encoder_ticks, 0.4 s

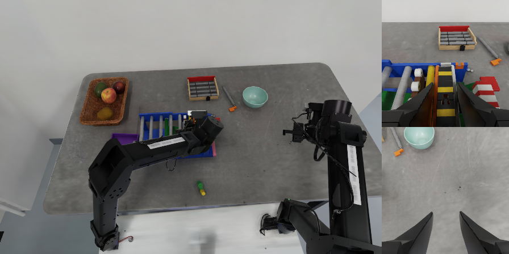R joints -21 54 63 -62 -8 -6, 238 -375 231, 55 -11 -83, -20 -98 0, 36. L joints -57 111 78 -11 -45 -34, 381 -34 150, 87 -2 -50, -3 -100 -1, 30. Camera -134 23 865, 57 -4 -82, -8 -100 -1
1811,2668,2763,1348,1954,1974,36,1404,3312,2941,1927,1538,1661,30

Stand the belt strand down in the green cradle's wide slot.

1811,2668,2763,1348,1954,1974,36,1405,3320,2932,1945,1538,1661,0
